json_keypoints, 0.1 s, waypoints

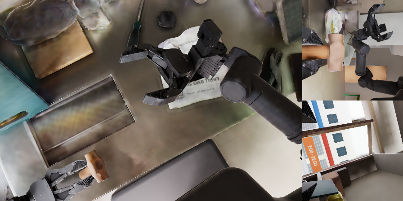R 369 -10 310, 10 89 45, 96 3 -26, 108. L 236 170 120, 0 -100 -1, -100 0 0, 28. Camera 202 11 944, 15 -8 -99, -46 -89 0
{"right": {"points": [357.2, -116.9, 256.0, 307.1, -12.1, 326.8, 430.5, -8.5, 292.9]}, "left": {"points": [236.5, 290.5, 121.3, 212.4, 170.5, 119.7, 260.3, 170.5, 119.9]}}

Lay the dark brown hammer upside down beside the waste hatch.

{"right": {"points": [356.7, -116.9, 255.4, 307.0, -12.0, 326.2, 430.5, -8.9, 292.7]}, "left": {"points": [235.5, 289.1, 115.3, 225.7, 169.9, 101.8, 245.7, 169.9, 101.7]}}
